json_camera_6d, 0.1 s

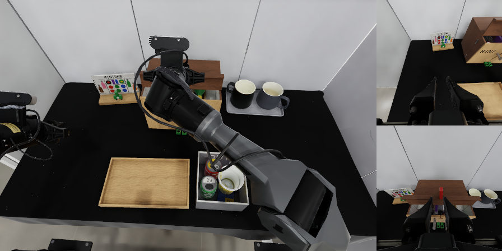R -31 -150 519, 3 -45 89, 100 3 -1, 23. L -342 3 500, 3 -14 99, 100 4 -2, 22. Camera 638, 0 -57 -82
{"right": {"position": [-0.031, -0.150, 0.519], "rotation": [0.020, -0.893, -0.450, 0.999, 0.030, -0.014], "gripper": 0.023}, "left": {"position": [-0.342, 0.003, 0.500], "rotation": [0.034, -0.989, -0.145, 0.999, 0.038, -0.023], "gripper": 0.022}}

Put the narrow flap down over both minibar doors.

{"right": {"position": [-0.024, -0.154, 0.522], "rotation": [0.028, -0.889, -0.457, 0.998, 0.049, -0.035], "gripper": 0.024}, "left": {"position": [-0.342, 0.003, 0.500], "rotation": [0.034, -0.989, -0.146, 0.999, 0.038, -0.023], "gripper": 0.023}}
